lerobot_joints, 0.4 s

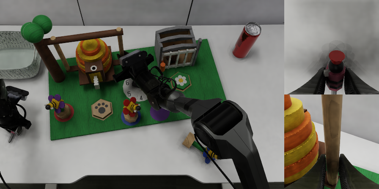R joints 38 137 -81 5 -35 -5, 497 66 96, 79 56 -26, 58 -82 0, 15. L joints 17 112 -56 8 49 29, 259 410 16, -23 6 -97, -30 -96 1, 21. Camera -1 -8 889, 41 1 -91, 2 -100 0
{"right_j1.pos": 37.7, "right_j2.pos": 137.1, "right_j3.pos": -81.4, "right_j4.pos": 5.0, "right_j5.pos": -34.8, "right_j6.pos": -4.9, "right_grip.pos": 15, "left_j1.pos": 17.3, "left_j2.pos": 111.9, "left_j3.pos": -56.3, "left_j4.pos": 7.8, "left_j5.pos": 49.2, "left_j6.pos": 28.8, "left_grip.pos": 21}

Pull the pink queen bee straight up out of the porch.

{"right_j1.pos": 37.7, "right_j2.pos": 137.1, "right_j3.pos": -81.4, "right_j4.pos": 5.0, "right_j5.pos": -34.8, "right_j6.pos": -4.9, "right_grip.pos": 0, "left_j1.pos": 17.4, "left_j2.pos": 112.2, "left_j3.pos": -56.4, "left_j4.pos": 7.8, "left_j5.pos": 49.8, "left_j6.pos": 28.9, "left_grip.pos": 0}
